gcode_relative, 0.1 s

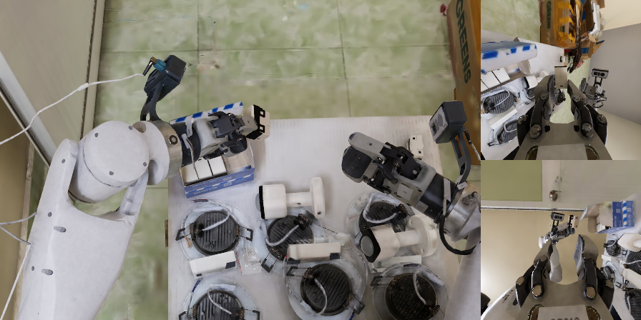R 495 -158 239, 53 85 4, 5 2 -100, 42. L 530 -11 220, 49 -69 -53, 7 -57 82, 22. Camera 107 -15 1104, 39 1 -92, 3 -100 0

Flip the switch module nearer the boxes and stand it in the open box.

T1 G91 G1 X-2.7 Y-6.3 Z1.9 A0.5 B-0.2 C-0.4 S43.3
T2 G91 G1 X-1.9 Y2.9 Z-7.0 A6.9 B0.2 C2.1 S0.0
